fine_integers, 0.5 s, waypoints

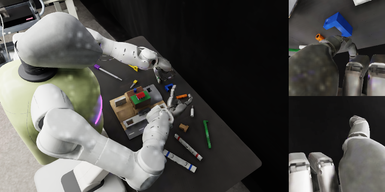R 568 -109 167, 60 79 10, -65 41 64, 95, tips -55 -39 202, -54 -149 200, -20 -74 103, 1 -77 96, 20 -84 87. L 633 69 56, 15 -25 -96, 99 3 15, 0, tips -37 89 190, -37 95 190, -20 74 102, 0 76 96, 18 82 86. Camera 68 -598 1023, 30 52 -80, 86 -50 0
56788,-10878,16681,-1842,16025,12940,9499,-5460,-3911,20205,-5438,-14906,20019,-1974,-7429,10292,89,-7709,9629,2016,-8400,8661,63293,6875,5580,20016,20256,-1029,0,-3721,8924,19014,-3728,9465,19019,-1961,7376,10171,18,7577,9629,1762,8189,8620

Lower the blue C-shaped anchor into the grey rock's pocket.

56788,-10878,16681,-1842,16025,12940,9500,-5460,-3911,20205,-5440,-14909,20018,-1975,-7429,10291,89,-7709,9629,2016,-8400,8661,63498,7069,4112,20073,19636,-410,35,-3721,8923,19015,-3728,9465,19019,-1961,7375,10171,18,7578,9629,1761,8190,8620
